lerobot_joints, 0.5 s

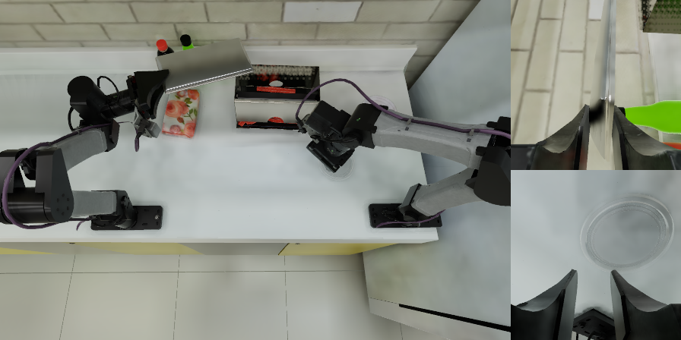R joints 57 86 57 -51 3 10, 141 -189 73, 14 12 -98, 73 -68 3, 32. L joints 1 76 25 53 72 87, 321 255 229, 33 -94 1, -2 -2 -100, 19. Camera -158 25 878, 33 0 -94, -1 -100 -1
{"right_j1.pos": 57.2, "right_j2.pos": 86.2, "right_j3.pos": 57.3, "right_j4.pos": -51.0, "right_j5.pos": 3.5, "right_j6.pos": 9.6, "right_grip.pos": 36, "left_j1.pos": 0.9, "left_j2.pos": 76.2, "left_j3.pos": 25.2, "left_j4.pos": 52.6, "left_j5.pos": 71.7, "left_j6.pos": 86.8, "left_grip.pos": 22}

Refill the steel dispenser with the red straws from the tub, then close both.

{"right_j1.pos": 57.1, "right_j2.pos": 86.9, "right_j3.pos": 56.7, "right_j4.pos": -50.4, "right_j5.pos": 1.3, "right_j6.pos": 8.8, "right_grip.pos": 30, "left_j1.pos": 0.9, "left_j2.pos": 76.2, "left_j3.pos": 25.2, "left_j4.pos": 52.6, "left_j5.pos": 71.7, "left_j6.pos": 86.8, "left_grip.pos": 0}
